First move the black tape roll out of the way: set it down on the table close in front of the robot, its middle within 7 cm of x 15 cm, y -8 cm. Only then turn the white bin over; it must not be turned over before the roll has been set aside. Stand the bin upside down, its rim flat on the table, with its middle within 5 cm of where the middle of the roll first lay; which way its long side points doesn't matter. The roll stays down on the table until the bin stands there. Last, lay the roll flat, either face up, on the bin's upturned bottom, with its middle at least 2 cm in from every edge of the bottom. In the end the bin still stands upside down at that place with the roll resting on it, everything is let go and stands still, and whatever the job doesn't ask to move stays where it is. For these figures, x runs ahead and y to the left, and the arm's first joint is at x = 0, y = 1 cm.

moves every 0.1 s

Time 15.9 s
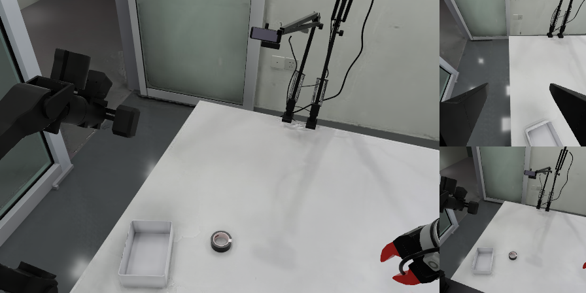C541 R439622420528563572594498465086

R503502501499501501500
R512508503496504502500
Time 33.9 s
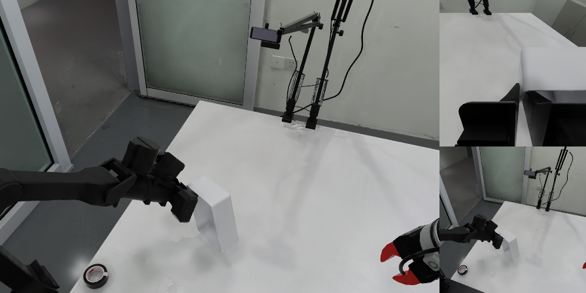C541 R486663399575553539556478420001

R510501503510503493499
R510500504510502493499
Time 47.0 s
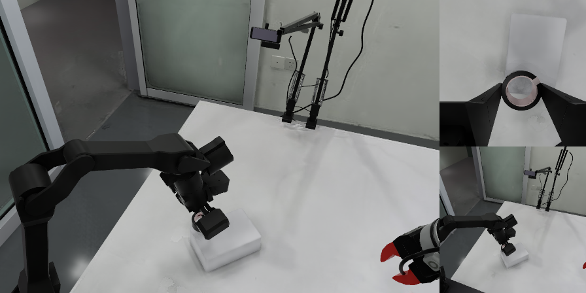C541 R493675389520597512553500415049

R547512501500507500490
R535510500500505500490
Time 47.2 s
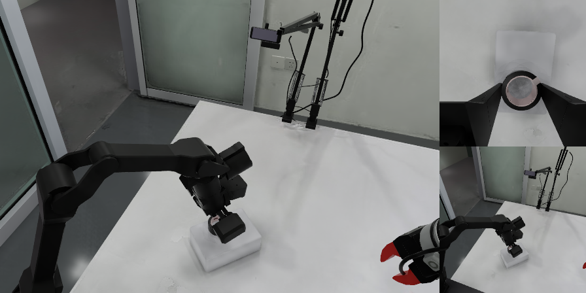C541 R501678389520597511549500413049

R521507499
R508503499
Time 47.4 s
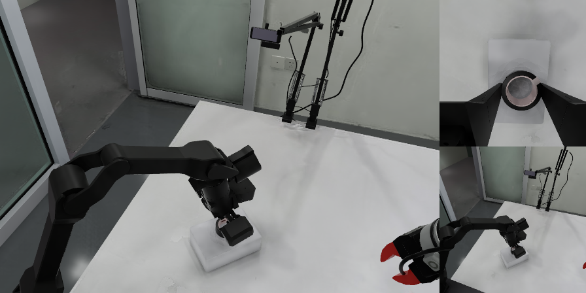C541 R505680389520597511548500412049

hold
hold
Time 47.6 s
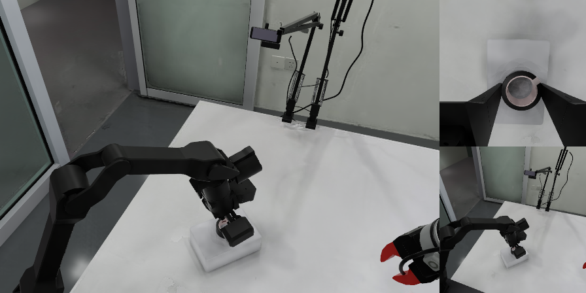C541 R505680389520597511548500412049

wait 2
R501501501
R500503501
R500505501
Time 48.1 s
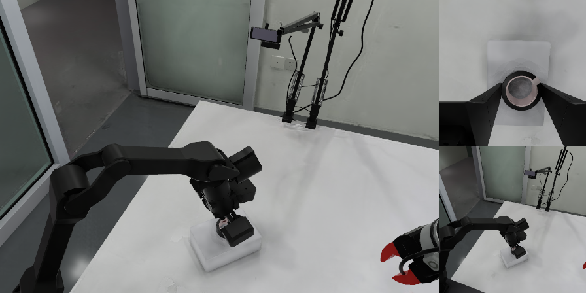C541 R505680389520597511548500412049

R500507500
R501505501
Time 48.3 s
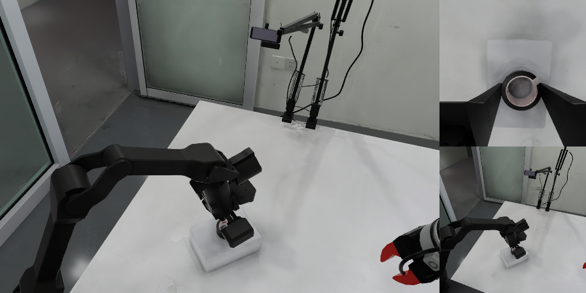C541 R505682389520597511548500412049

R501505500
R499503499500500500517
